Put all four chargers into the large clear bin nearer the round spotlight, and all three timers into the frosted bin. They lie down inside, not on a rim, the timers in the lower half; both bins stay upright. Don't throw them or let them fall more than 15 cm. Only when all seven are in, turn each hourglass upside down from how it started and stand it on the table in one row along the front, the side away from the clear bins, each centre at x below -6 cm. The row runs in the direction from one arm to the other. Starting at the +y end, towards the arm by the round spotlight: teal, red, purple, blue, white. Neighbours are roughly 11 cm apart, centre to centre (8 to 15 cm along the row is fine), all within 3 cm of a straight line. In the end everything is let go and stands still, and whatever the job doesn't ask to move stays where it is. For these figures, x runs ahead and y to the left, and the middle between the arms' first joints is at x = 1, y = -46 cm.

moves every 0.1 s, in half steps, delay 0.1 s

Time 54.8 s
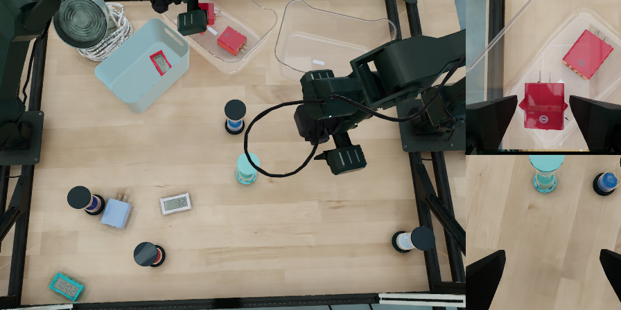C574 R537685312467594491475500597079 L486710399533594509503509400062

L495474482
L494474484
L494474484
L494476484
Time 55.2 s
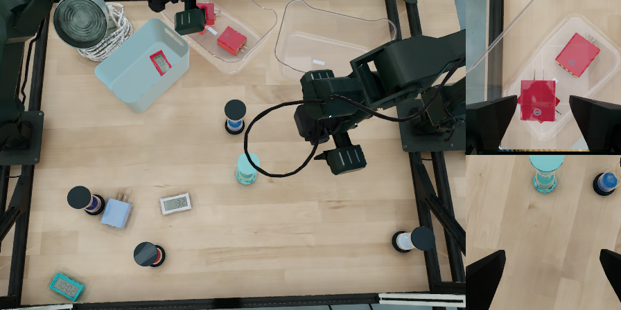C574 R537685312467594491475500597079 L485705396533594509503509400062

L493476486
L496480488
L496482488
L493478486
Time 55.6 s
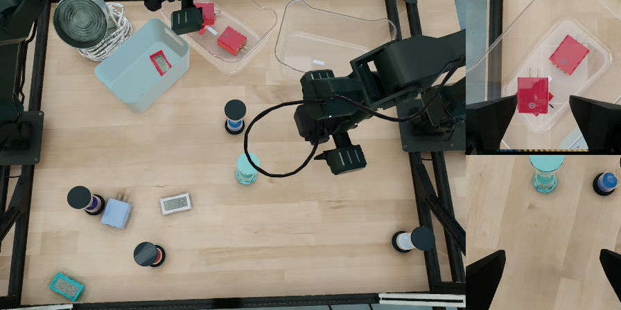C574 R537685312467594491475500597079 L484701393533594509503509400062

L494474484
L495474482
L495478487
L495478487500500500518
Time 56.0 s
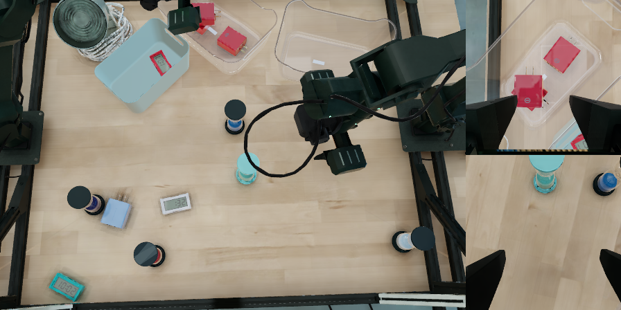C574 R537685312467594491475500597079 L483696390533594509503509400062

L495478487500500500518
L495476487500500500511
L497486491
L498494499
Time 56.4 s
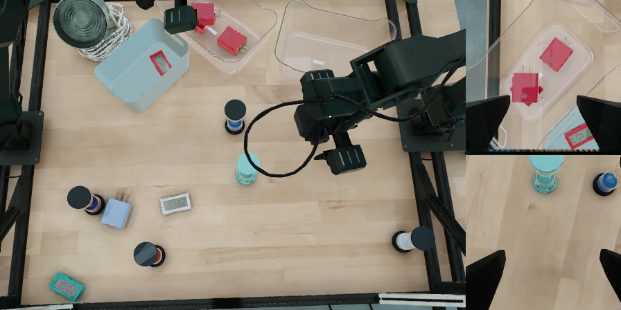C574 R537685312467594491475500597079 L482692388533594509503509400080

hold
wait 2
L504502491499502502500
L511506469499510504500
L516516436499518509500
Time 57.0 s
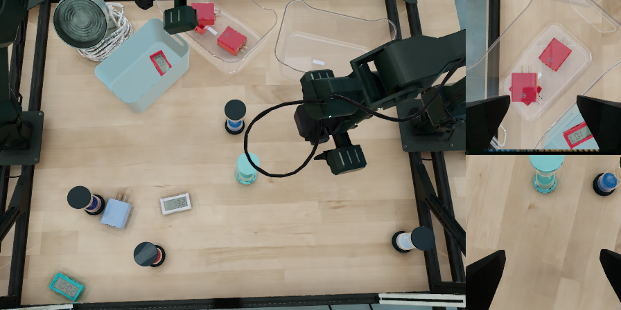C574 R537685312467594491475500597079 L483691386533594509502509400080

L521524401501526513500
L522528375502532516500
L514532350502540518500
L502534332504546522500
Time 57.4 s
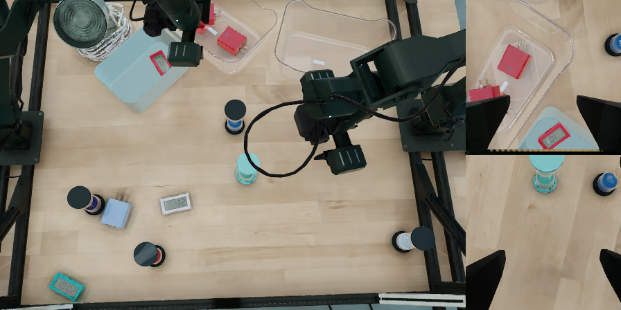C574 R537685312467594491475500597079 L486696366525597504482508402080

L486536320508552524500
L470534316509556523500
L451536318510558524500
L431534326513560523500
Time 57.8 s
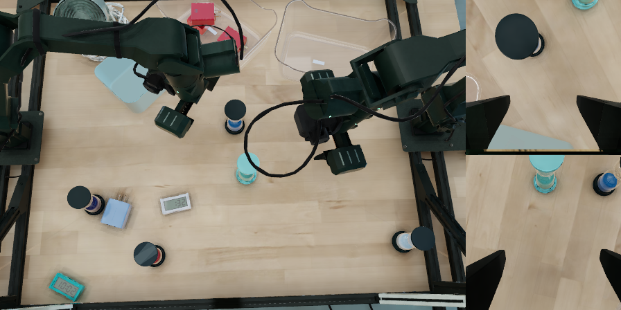C574 R537685312467594491475500597079 L483703330510599502447507416080

L415532339517562521500
L404528356520560521500
L399524374519558518500
L399520396519556515500
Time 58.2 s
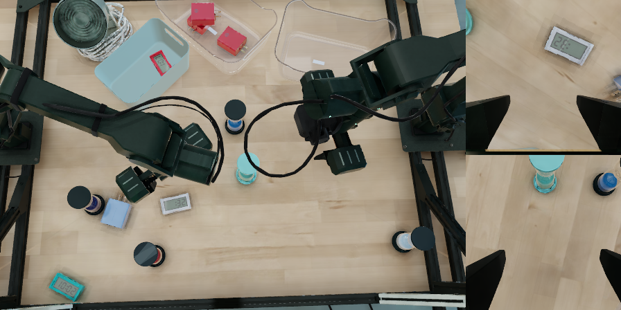C574 R537685312467594491475500597079 L466708298498599512416505446080

L400518416520554513500
L406516435518548512500
L419510453516542508500
L435508468513534506500
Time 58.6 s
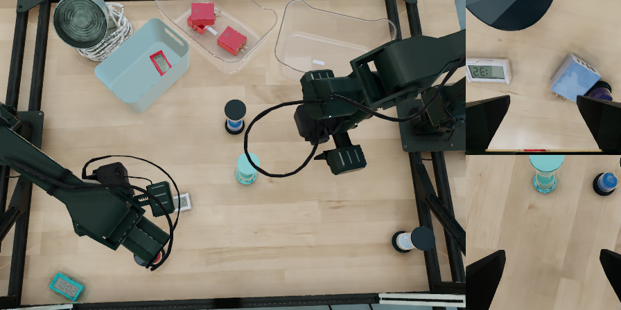C574 R537685312467594491475500597079 L447711282496597525402501479080

L452506478509524504500
L472502488506514502500
L488500497503506499500
hold
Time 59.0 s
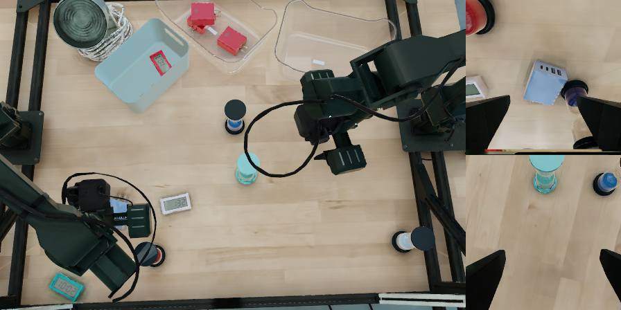C574 R537685312467594491475500597079 L438712278498595531400500495080

hold
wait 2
L500514500
L500524500
L500530500
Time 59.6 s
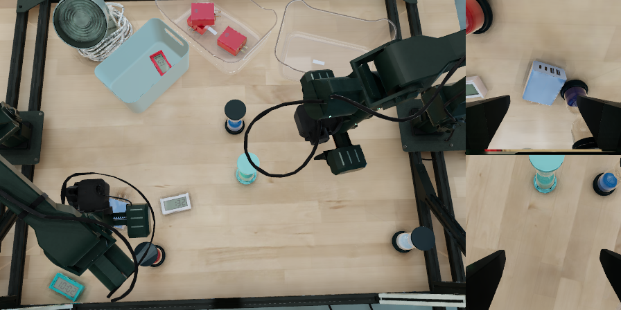C574 R537685312467594491475500597079 L438713279498595532400500495080

L500530500
L500532500
L500530500
L500528500
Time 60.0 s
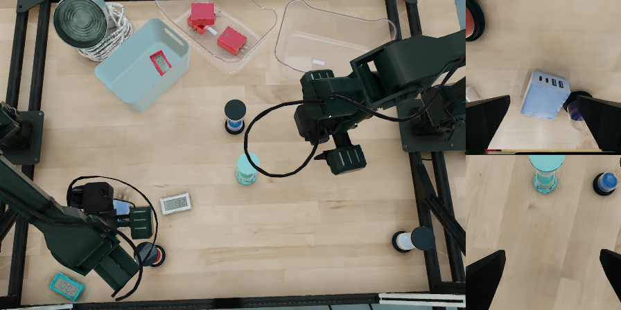C574 R537685312467594491475500597079 L438720278498595531400500495080

L500518500
L502510501
L500504500500500500460
L500502500500500500460
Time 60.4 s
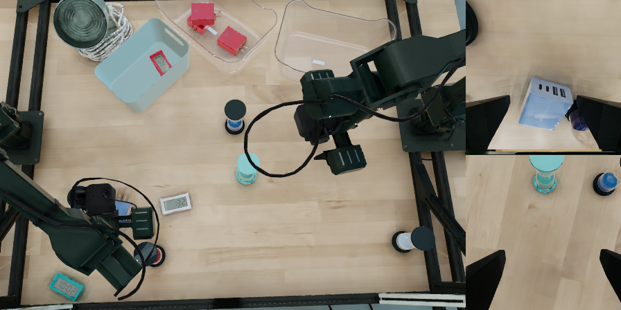C574 R537685312467594491475500597079 L438723278498595531400500495074

L499500502502500501460
L500500500500500500460
L500500500500500500460
L500500500500500500460
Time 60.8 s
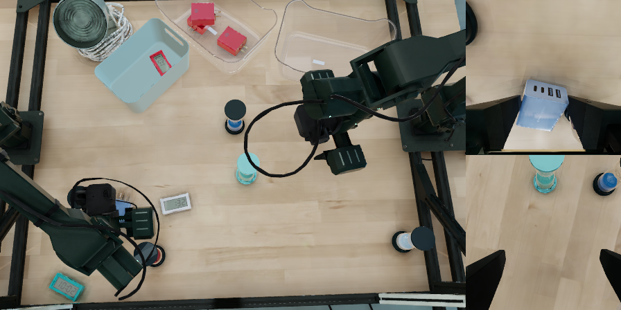C574 R537685312467594491475500597079 L438723278498595532400500495054

L501488498
L501478498
L499470494
L499468494
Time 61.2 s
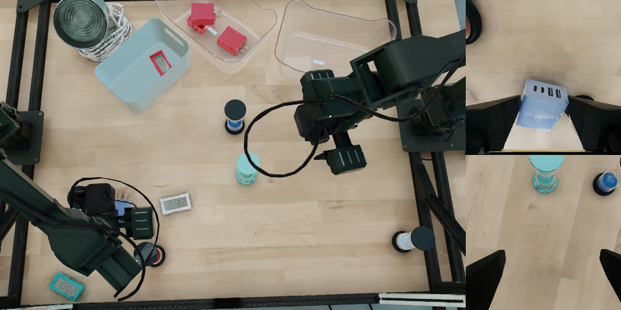C574 R537685312467594491475500597079 L438720278498595532400500495054

L499470494
L501470496
L502468494
L501476496
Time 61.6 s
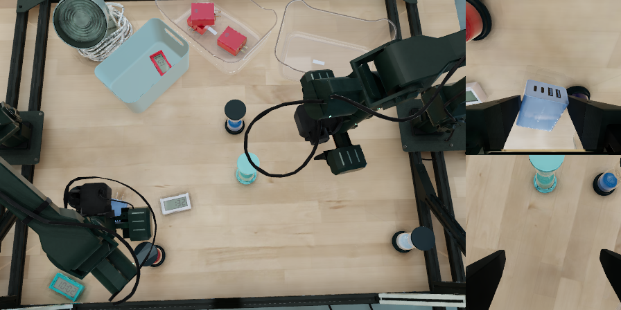C574 R537685312467594491475500597079 L438715277498595532400500495054

L499478494
L499474494
L499468494
L499470494
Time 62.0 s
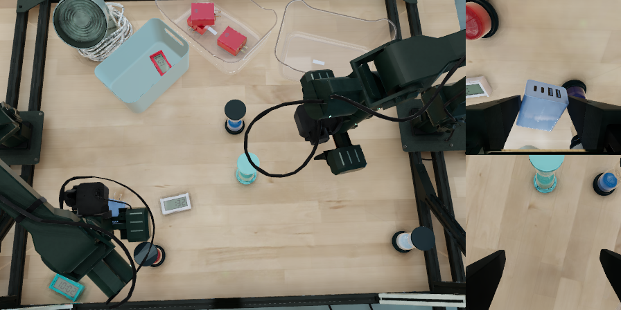C574 R537685312467594491475500597079 L438709276498595532400500495054

L499470494
L501470496
L501470496
L499476494
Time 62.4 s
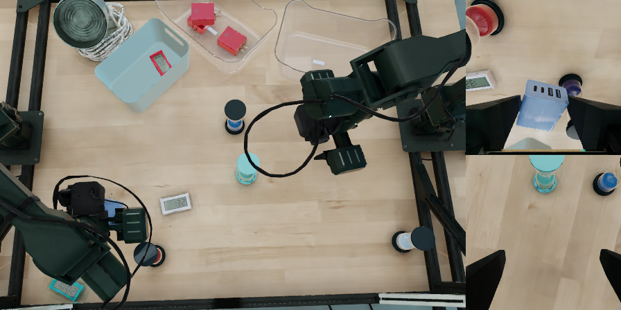C574 R537685312467594491475500597079 L439703275498595532400500495054

L498482496
L499486497
L501490498
L499496497
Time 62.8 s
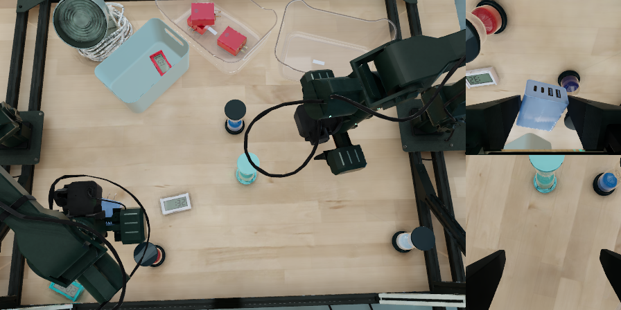C574 R537685312467594491475500597079 L438700275498595532400500495054

hold
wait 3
L504498501
L520496506497502501490
L543494512496504499490
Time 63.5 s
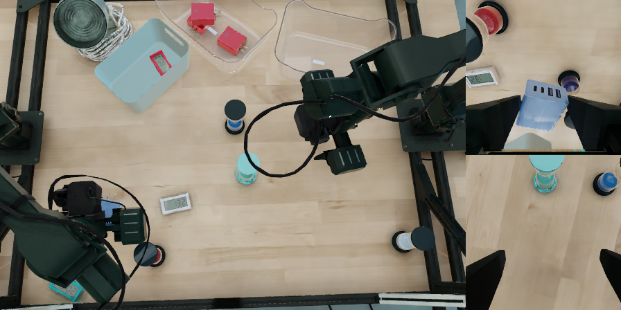C574 R537685312467594491475500597079 L439699275498595531400500495054

L564494524494504498490
L581490533493506496490
L597488549493508496490
L611484565494508494490
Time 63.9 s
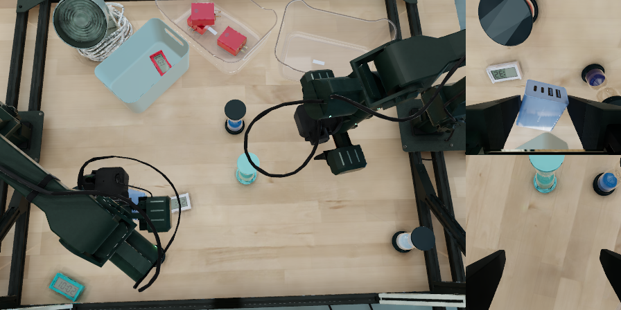C574 R537685312467594491475500597079 L453698280501596527400501498054

L616482585496508492490
L617478605498510489490
L614474625501510488490
L607474642503510488490
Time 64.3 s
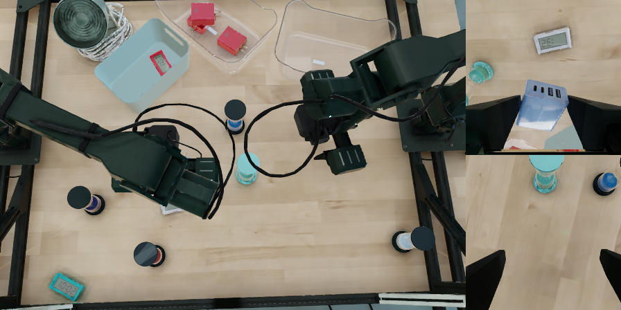C574 R537685312467594491475500597079 L476694299507597524400507503054

L594472657507508490490
L579472669511508491490
L560472673513508492490
L543472673514508493490
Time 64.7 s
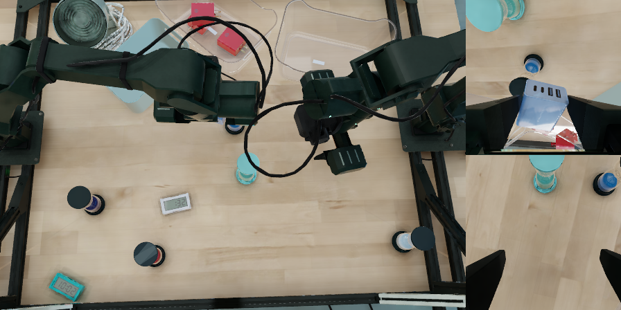C574 R537685312467594491475500597079 L493689331515595528401513510054

L527474668515506496490
L513476653516504498490
L503478635514502497490
L496482610513502499490
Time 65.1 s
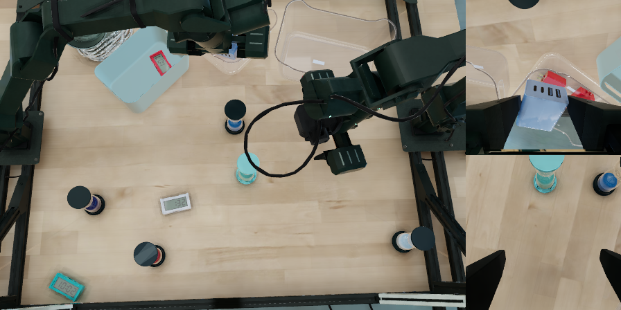C574 R537685312467594491475500597079 L498684363519591536402515515054

L493486582509502501490
L495492547
L499498519
hold
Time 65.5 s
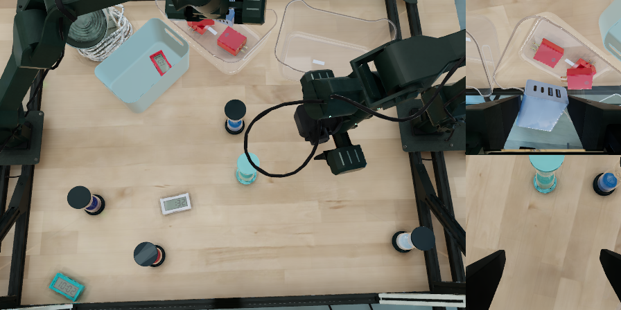C574 R537685312467594491475500597079 L497682377520589540402514516054

hold
hold
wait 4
L499512504
L501524506
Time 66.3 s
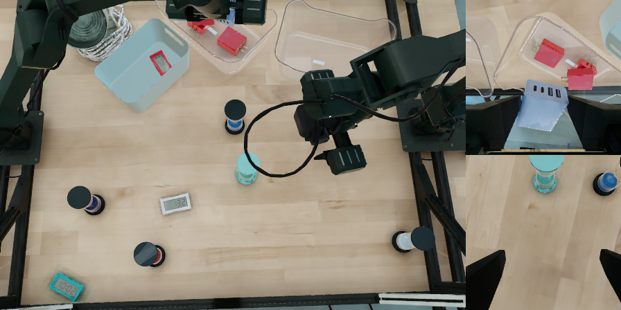C574 R537685312467594491475500597079 L497682378520590540402514516054

L503530507
L504530505
L504530505
L503528507
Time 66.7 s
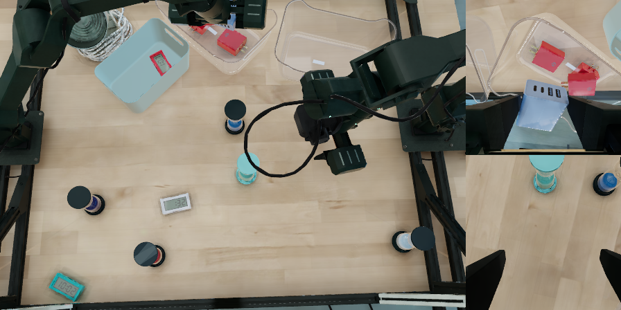C574 R537685312467594491475500597079 L498688379519590540402514516054

L503528507
L504524505
L503526507
L504528505
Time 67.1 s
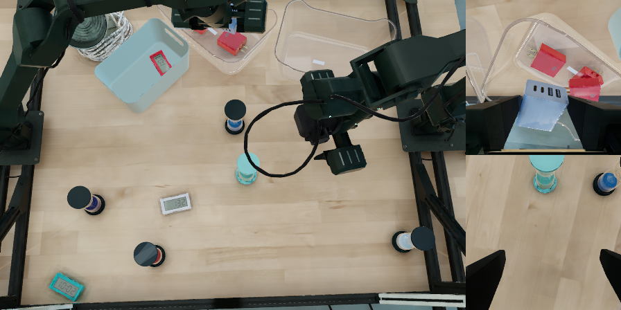C574 R537685312467594491475500597079 L498693380520590540402514516054

L504532505
L503530507
L503528507
L504530505
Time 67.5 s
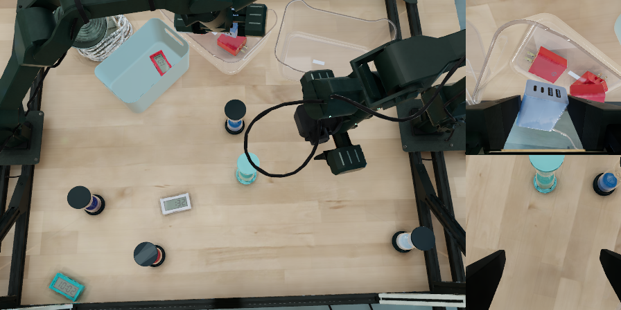C574 R537685312467594491475500597079 L499699381520590540402514516054

L504532505
L502526504
L503524507
L504528505
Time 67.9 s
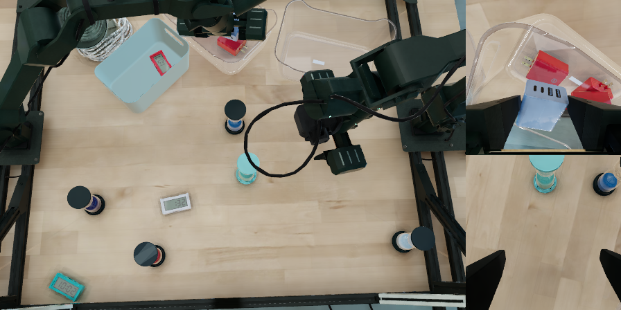C574 R537685312467594491475500597079 L500704382520590540402514516054

L503530507
L501526506
L501516503
L500510500
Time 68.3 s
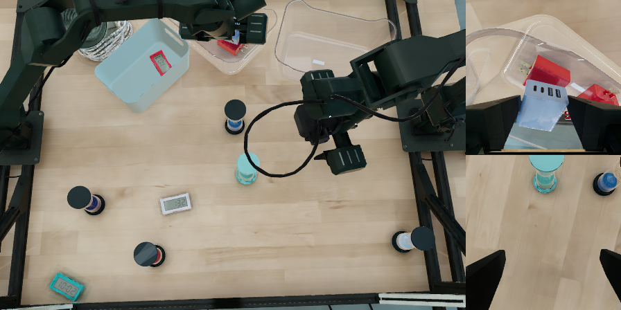C574 R537685312467594491475500597079 L500709383520590540402514516054

L502502501501500498514
L500502500503502499510
L500500500500500500508
hold
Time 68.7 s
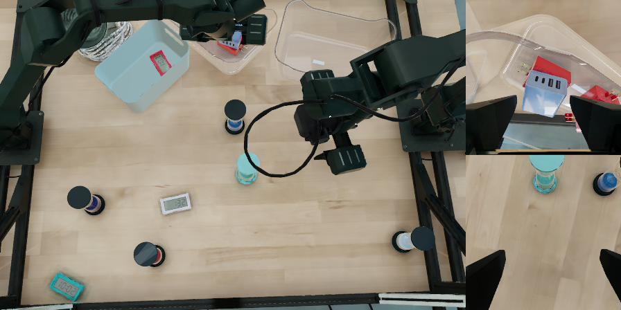C574 R537685312467594491475500597079 L500710384520589540402515516063

hold
hold
L497490493
L496478488
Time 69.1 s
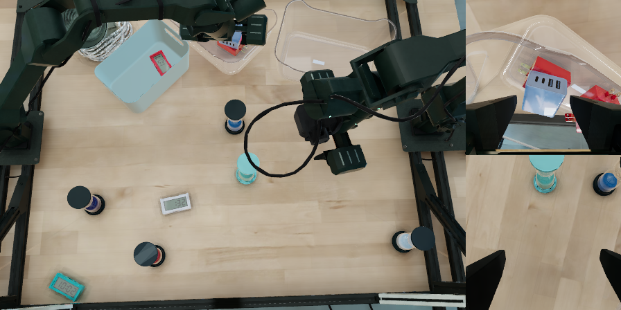C574 R537685312467594491475500597079 L500710383520589540402514516063

L495474482
L497474483
L496474485
L495474487
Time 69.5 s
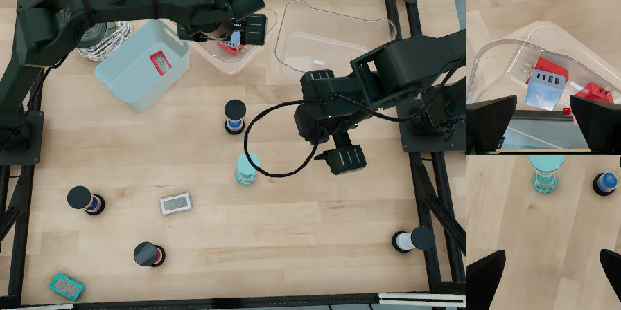C574 R537685312467594491475500597079 L499706381520589540402514517063

L493474486
L496476485
L497476486
L496476485
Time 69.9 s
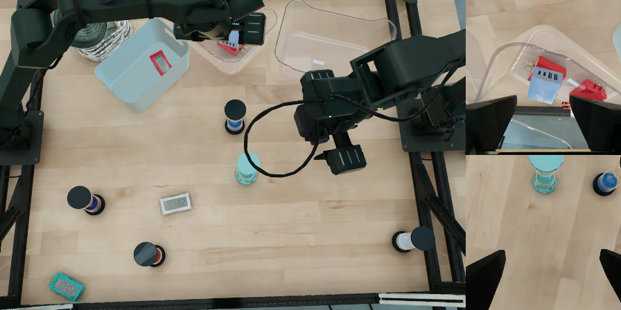C574 R537685312467594491475500597079 L498700378520589540402514516063

L494476484
L496474485
L496474485
L495472487
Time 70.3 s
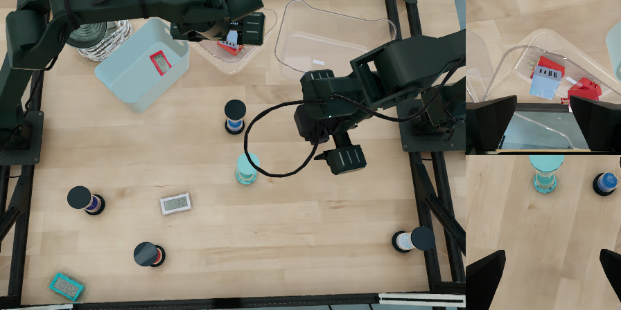C574 R537685312467594491475500597079 L497695375520589540402514517063

L495474487
L495476487
L496476485
L496476485
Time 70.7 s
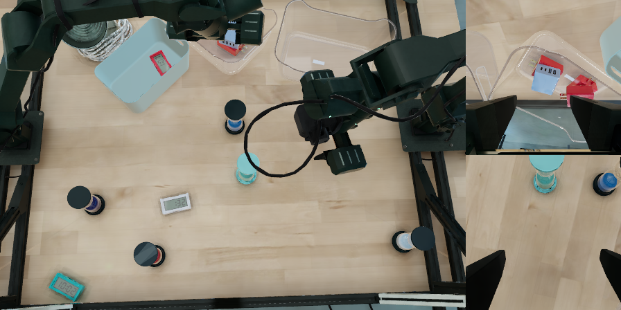C574 R537685312467594491475500597079 L497691372520589540402514517063

L495474487
L493476486
L494472484
L496474485
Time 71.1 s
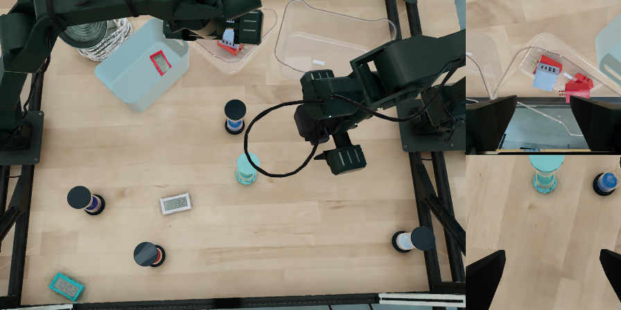C574 R537685312467594491475500597079 L496685369520589540402514517063

L496474485
L495476487
L495482489
L496486492
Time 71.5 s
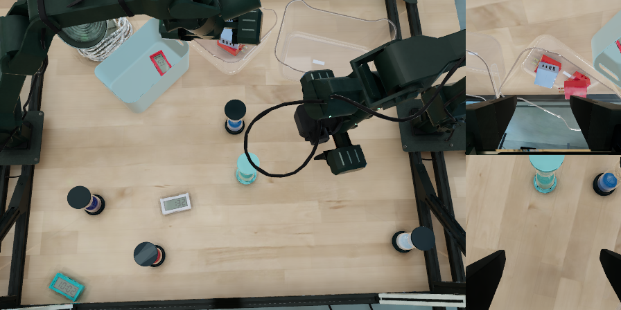C574 R537685312467594491475500597079 L495680366520589540402514517063

L498482489
L495476487
L497474483
L498486492
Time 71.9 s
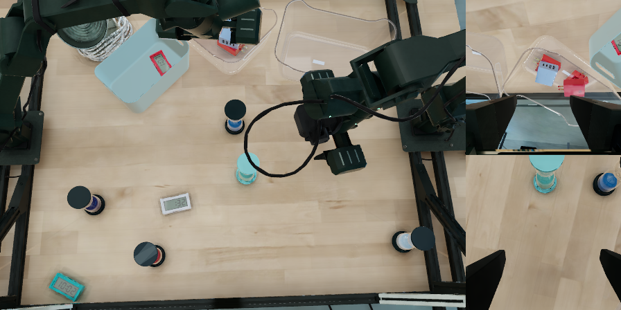C574 R537685312467594491475500597079 L494676364520589540402514517063

L499494497
hold
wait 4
L503514481497510505500
L509542429492532516500
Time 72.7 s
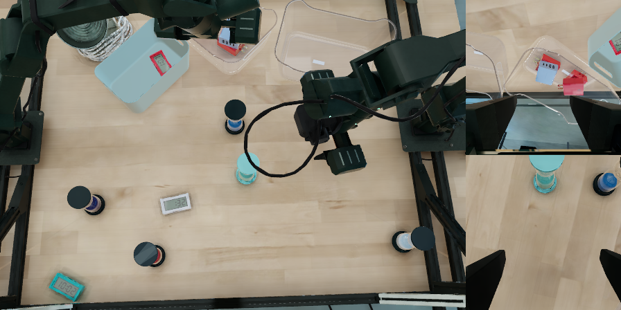C574 R537685312467594491475500597079 L494675363520589540402514516063

L512578361483558529500
L498610306475582541500
L468622276472596546500
L437622267469602549500
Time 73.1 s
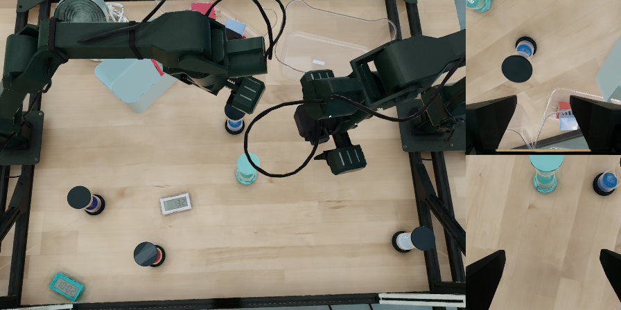C574 R537685312467594491475500597079 L494691334513597520417499556063

L410610283470598548500
L395590316472586542500
L403566365478566533500
L437540422486540522500
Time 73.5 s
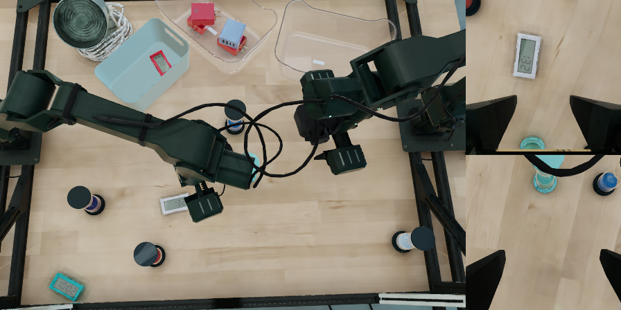C574 R537685312467594491475500597079 L479710296490600500463496593063

L474514471494516508500
L493502496
hold
hold
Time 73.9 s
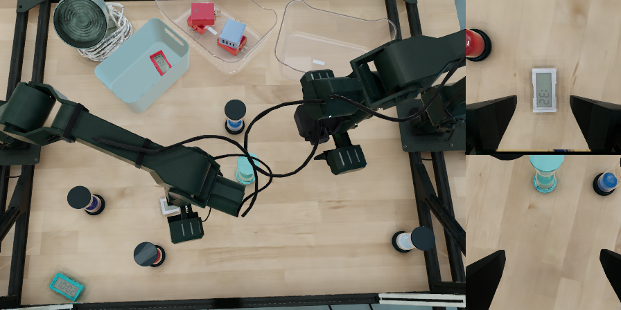C574 R537685312467594491475500597079 L471715286481598496480500598063

hold
L500512500
L498524499
L500530500
L497528501
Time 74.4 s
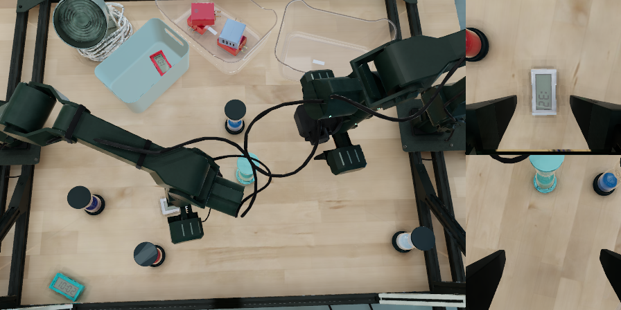C574 R537685312467594491475500597079 L471718286481598496480500598063

L497524498
L497522501
L497520501
L500512500
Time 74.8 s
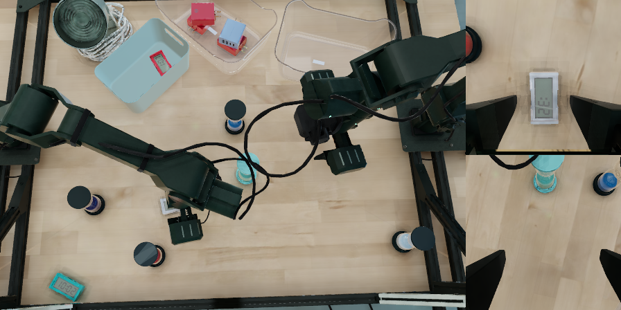C574 R537685312467594491475500597079 L470722286481598496480500598063

L501508498
L501504498500500500460
L500504500500500500460
L500500500498500499460
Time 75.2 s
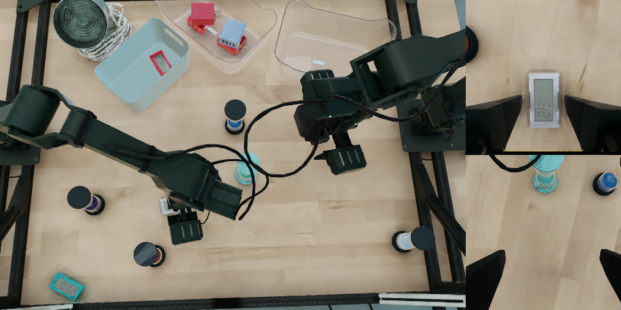C574 R537685312467594491475500597079 L470724286481598496480500598051

L500500500500500500468
L502500501500500500468
L500500500500500500468
L497490505
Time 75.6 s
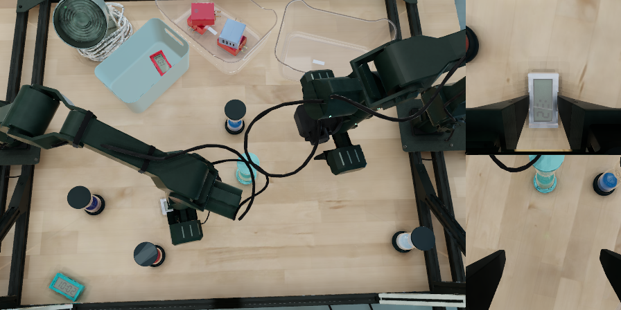C574 R537685312467594491475500597079 L470724286481598496480500598033

L494482513
L497474515
L494472516
L496472514
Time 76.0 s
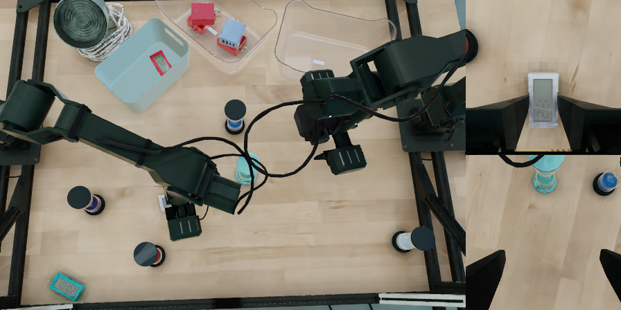C574 R537685312467594491475500597079 L469721288481598496480500598033

L498484511
L501494503
hold
hold
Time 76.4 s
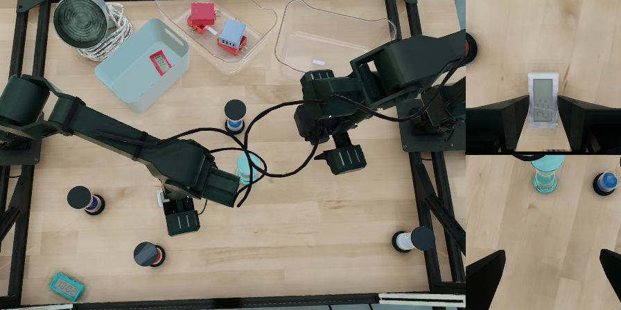C574 R537685312467594491475500597079 L469718290481598496480500598033

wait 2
L502496508
L505486532499502497490
L509474562499504494490
L508464592499506494490
L502456615499508494490
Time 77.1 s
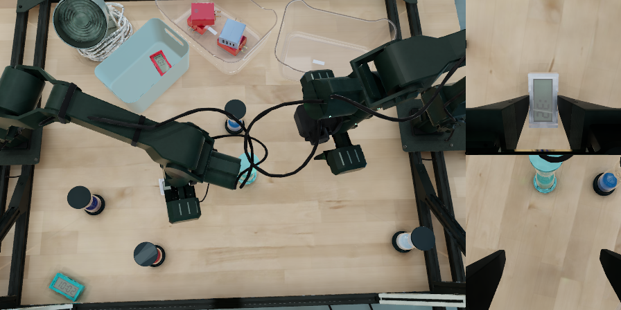C574 R537685312467594491475500597079 L470714298484599495481502598033

L494450631502510494490
L482444642502510494490
L466444644502512494490
L452446639503512495490
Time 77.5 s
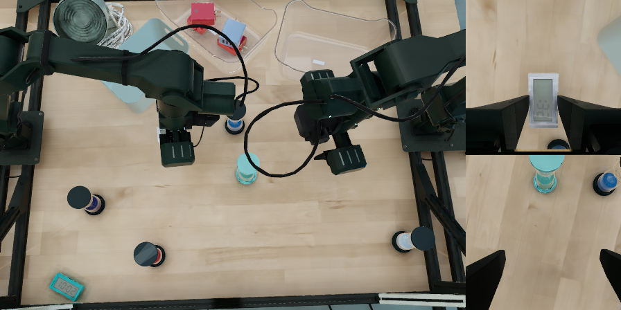C574 R537685312467594491475500597079 L469704324488599496487502599033

L443450628503512495490
L436452613505510496490
L435460596504508498490
L441468574503508499490
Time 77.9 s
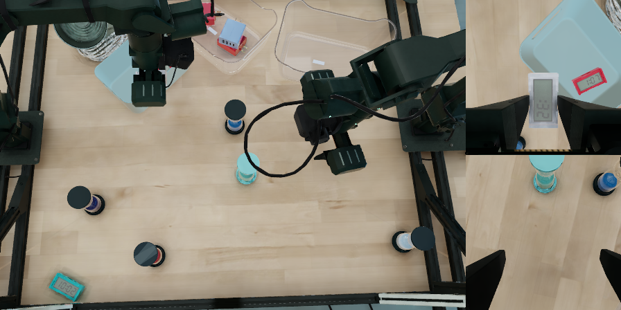C574 R537685312467594491475500597079 L457693349491600499495501600033

L453476553503506499490
L470486530
L488494511
hold
